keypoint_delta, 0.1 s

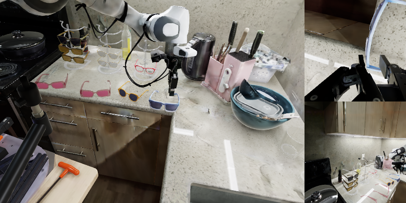R 113 515 716, -1 96 -27, -1 27 96, 30. Camera 613, 3 63 78, 100 -5 0

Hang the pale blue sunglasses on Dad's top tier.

R503499498502501505503499496
